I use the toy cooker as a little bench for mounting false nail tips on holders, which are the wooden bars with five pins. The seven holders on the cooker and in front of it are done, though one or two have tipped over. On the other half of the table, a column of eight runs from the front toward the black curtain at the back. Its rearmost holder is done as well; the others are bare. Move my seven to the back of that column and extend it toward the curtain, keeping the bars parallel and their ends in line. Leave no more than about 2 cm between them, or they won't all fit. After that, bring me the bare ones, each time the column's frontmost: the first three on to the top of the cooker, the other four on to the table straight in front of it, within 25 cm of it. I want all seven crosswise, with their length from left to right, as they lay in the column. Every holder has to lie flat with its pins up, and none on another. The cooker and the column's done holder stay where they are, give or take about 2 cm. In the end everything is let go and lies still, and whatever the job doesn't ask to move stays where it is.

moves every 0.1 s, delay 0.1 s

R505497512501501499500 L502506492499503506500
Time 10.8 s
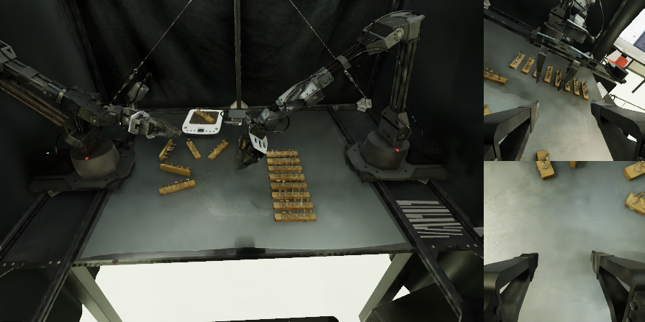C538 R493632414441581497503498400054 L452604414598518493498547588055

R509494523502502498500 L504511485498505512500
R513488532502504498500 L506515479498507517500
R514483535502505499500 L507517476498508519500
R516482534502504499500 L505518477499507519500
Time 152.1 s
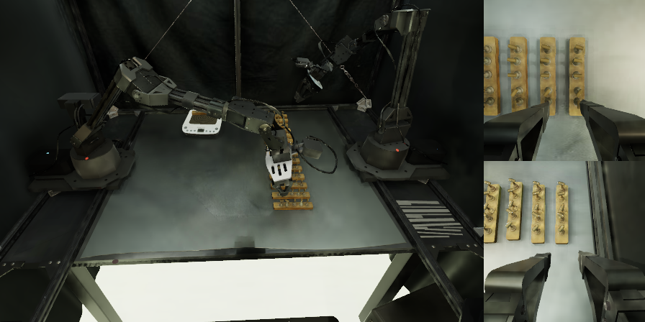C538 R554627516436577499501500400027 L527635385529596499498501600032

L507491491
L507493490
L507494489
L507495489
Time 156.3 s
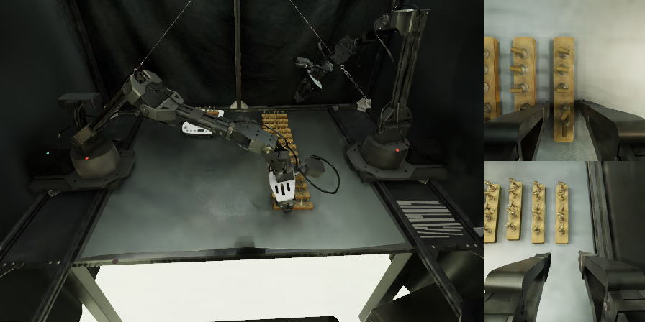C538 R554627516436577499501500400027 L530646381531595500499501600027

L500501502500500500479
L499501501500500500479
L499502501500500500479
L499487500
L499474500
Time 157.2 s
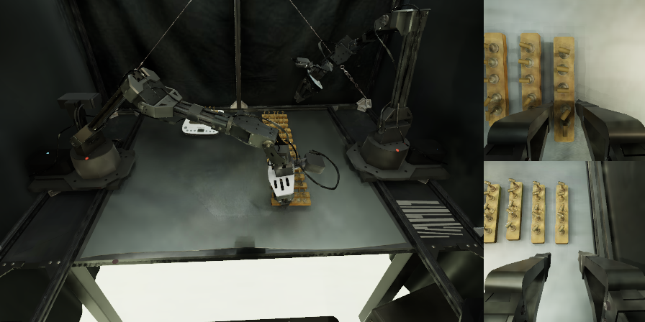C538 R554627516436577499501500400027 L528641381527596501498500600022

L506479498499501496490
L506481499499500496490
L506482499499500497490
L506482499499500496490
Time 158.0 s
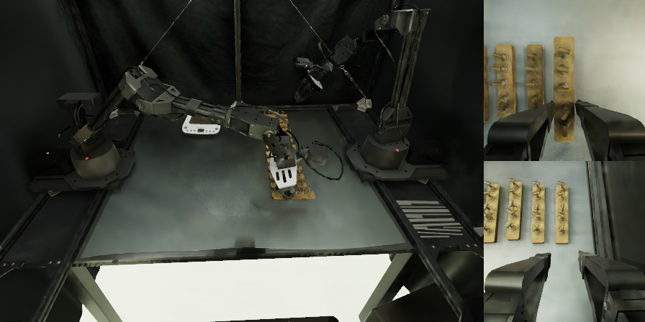C538 R554627516436577499501500400027 L529635381530595500499500600022

hold
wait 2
L493499511
L486499522
L481500531
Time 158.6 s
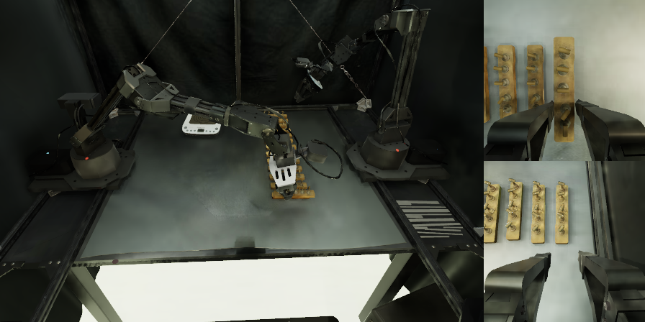C538 R554627516436577499501500400027 L528634382531595499500501600022

L479503539
L477504540
L475506538
L475506537
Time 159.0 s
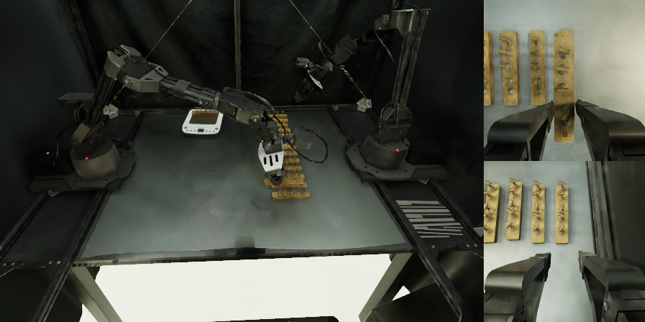C538 R554627516436577499501500400027 L522632393532595499500501600022

L475506536
L474507536
L474508537
L473508537
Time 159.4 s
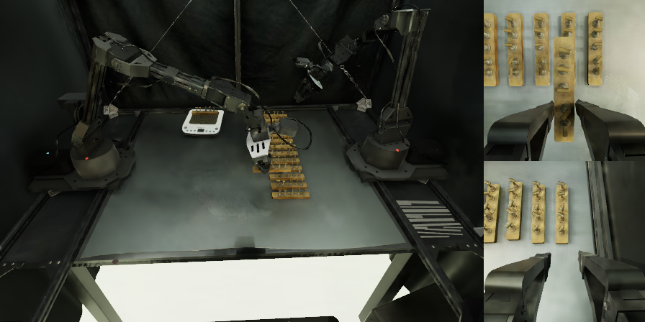C538 R554627516436577499501500400027 L514630405533595499500501600022

L474508537
L474508536
L473509536
L473509536500498503490
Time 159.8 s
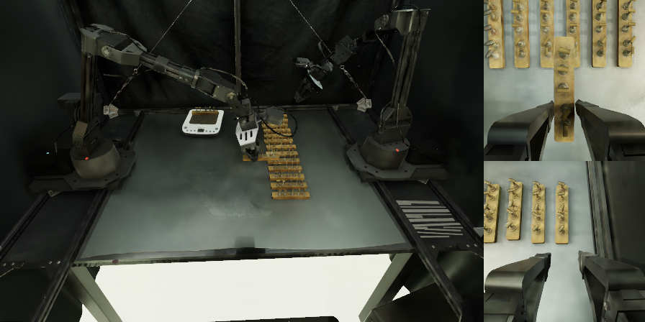C538 R554627516436577499501500400027 L507629417533594500500500600022

L472510535500498503490
L473510535
L472511535500499503490
L472510535500499503490
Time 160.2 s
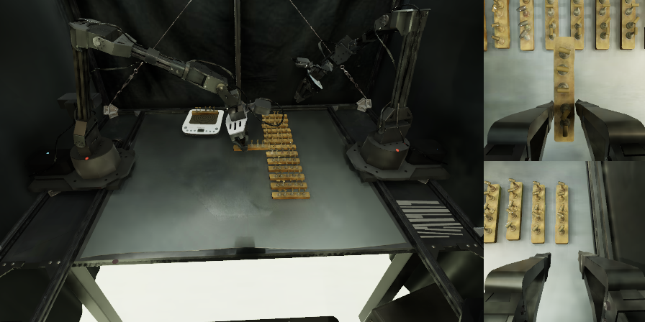C538 R554627516436577499501500400027 L499628429533594501500499600022

L472511534499499503490
L472511534499499503490
L472511534499498503490
L472511534499498504490
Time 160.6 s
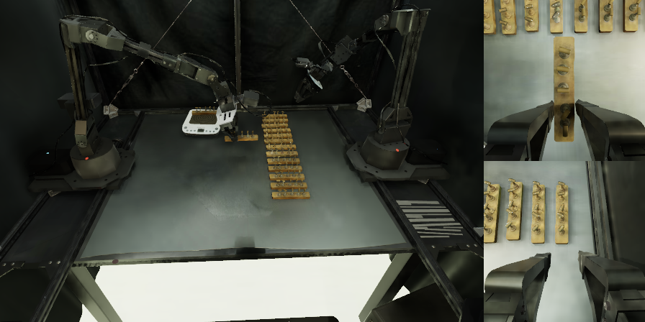C538 R554627516436577499501500400027 L491627442534594501500499600022

L472512533499499504490
L472512533498499504490
L471512532498498504490
L471512532498498504490
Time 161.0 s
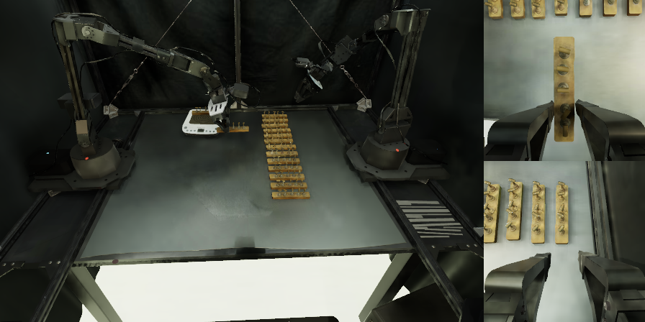C538 R554627516436577499501500400027 L484626454534594502500498600022

L471512531498498504490
L471512531497498504490
L471512531497499504490
L472512531497499504490
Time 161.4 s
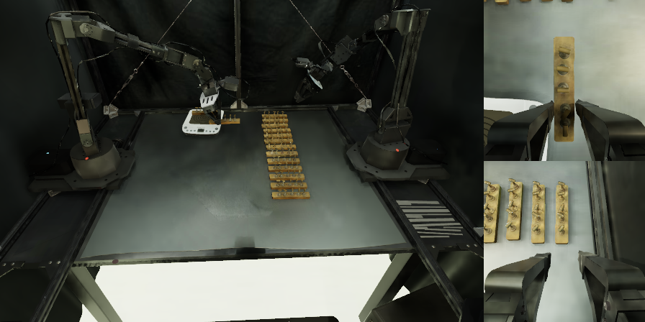C538 R554627516436577499501500400027 L476625466534594503500497600022

L472511530497498503490
L473510530497498503490
L474509531497498503490
L474509531497499503490
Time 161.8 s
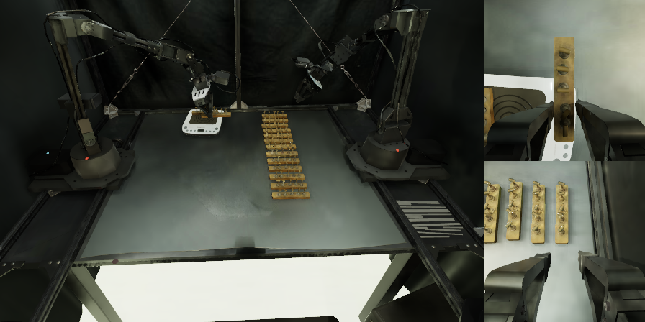C538 R554627516436577499501500400027 L467624478533594503500497600022

L476508532497499502490
L476510532497498502490
L478512531497498503490
L485514519496498503490
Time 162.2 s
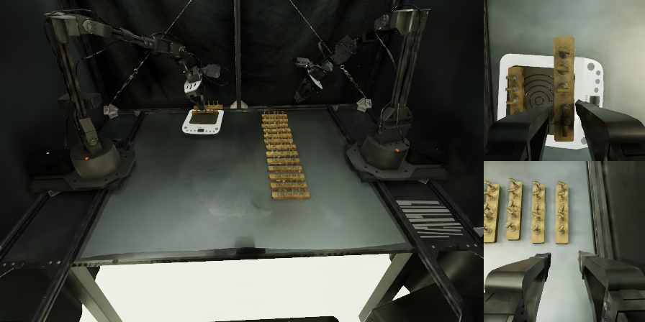C538 R554627516436577499501500400027 L459622490533594504500496600022

L487520515496499502490
L489524514496500502490
L489526514496499502490
L491527510496498502490
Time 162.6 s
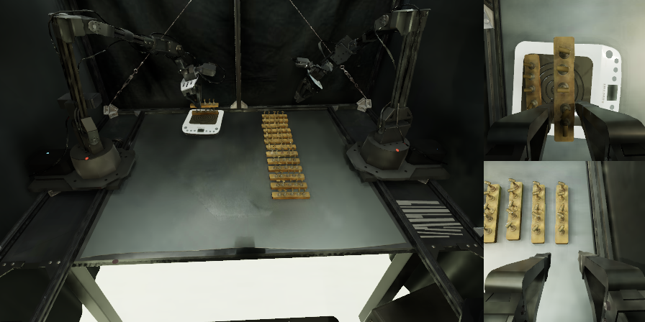C538 R554627516436577499501500400027 L454624496533594503500496600022

L496528503496499502490
L498527499497499502490
L497526497496499502490
L496526495495499503490
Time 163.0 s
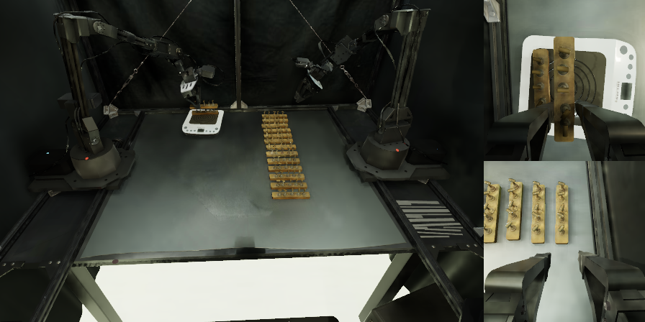C538 R554627516436577499501500400027 L454627499533594505499495600022

L495527494495499503490
L495528493495499503490
L494528493495499503490
L494526493495499503490
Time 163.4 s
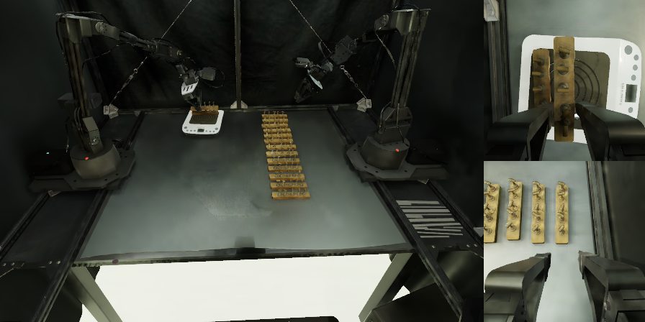C538 R554627516436577499501500400027 L454629500533594505499495600022

L494523493495499503490
L494521492495499503490
L494520492495499503490
L494520493495499503490
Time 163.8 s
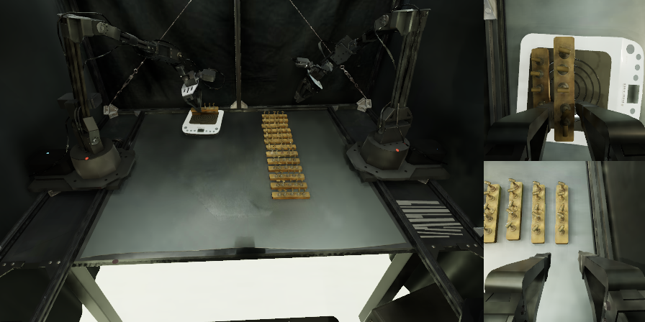C538 R554627516436577499501500400027 L454631500533594505499495600022

L496514495496499502490
L497508498
L498505498
L499502498
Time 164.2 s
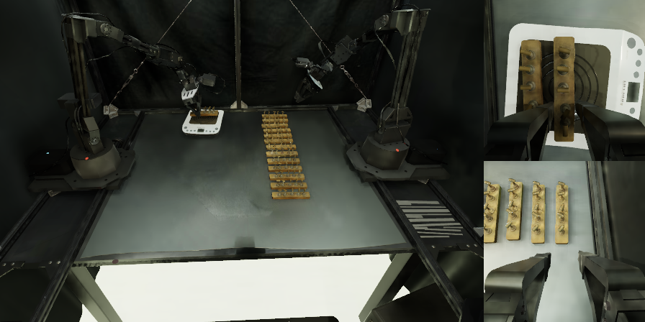C538 R554627516436577499501500400027 L453635498531595502498499600022

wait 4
L500504501
L501508501
L501507501
L500504500
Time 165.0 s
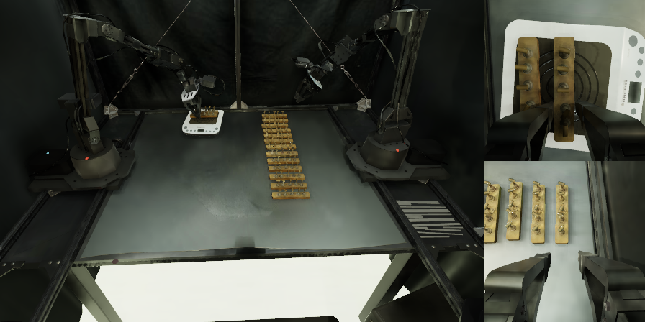C538 R554627516436577499501500400027 L453637498531595501498500600022

L500501500500501500514
L500500500500501500506
L500487500
L500474501
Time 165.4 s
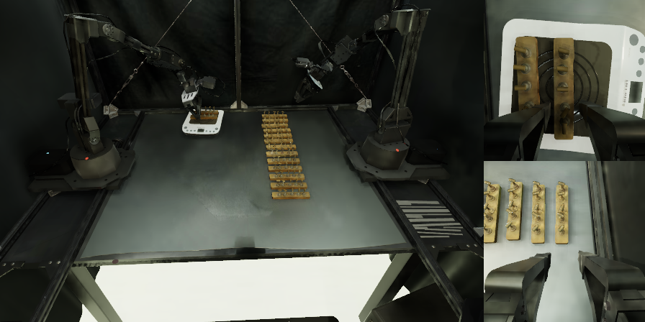C538 R554627516436577499501500400027 L452637498531595500499500600029

L504463498
L509458496503499498500
L517469486503500498500
L525481476503501498500
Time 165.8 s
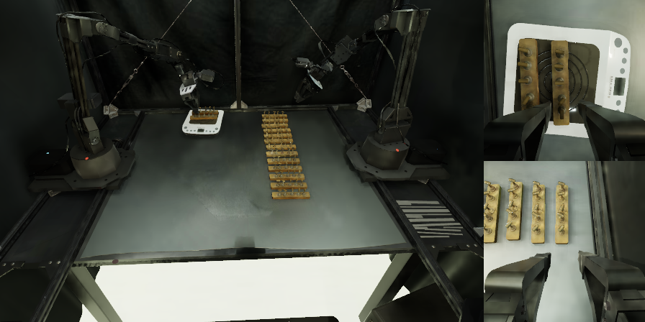C538 R554627516436577499501500400027 L452629496530595499497502600028

L529490469502502499500
L528494467
L526497466501502499505
L525498466501501499505
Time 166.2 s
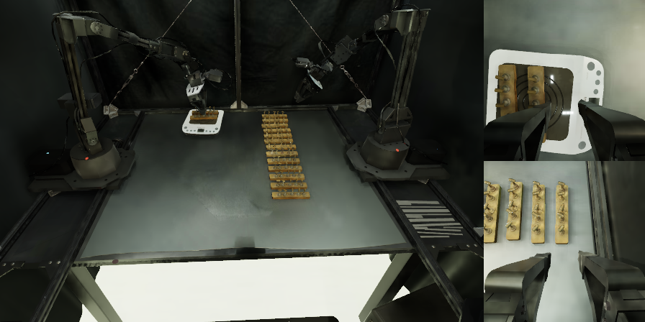C538 R554627516436577499501500400027 L461627486530595500498501600028

L525498466
L525498466
L525497466
L525497466
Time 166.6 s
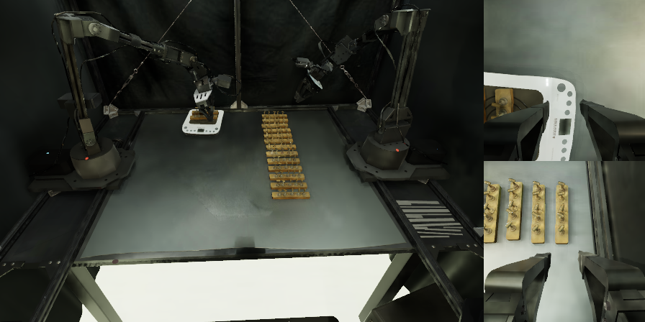C538 R554627516436577499501500400027 L469628475530595500497501600032

L524498465
L525499465
L525500466
L526501466
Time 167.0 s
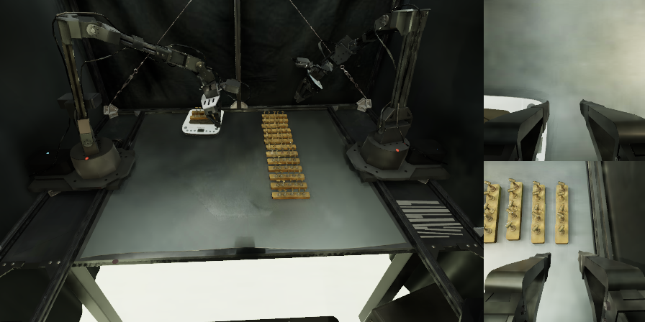C538 R554627516436577499501500400027 L477628464530595500497501600032

L528498467
L529497467501502498500
L528497467501502498500
L529498467
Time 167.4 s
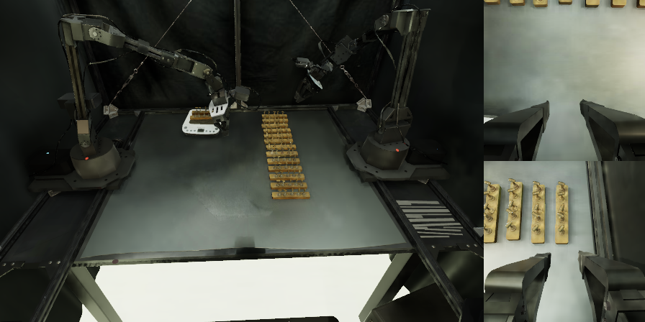C538 R554627516436577499501500400027 L485629453529596500498501600032

L529497467
L529496466501501498500
L529497466
L529497466
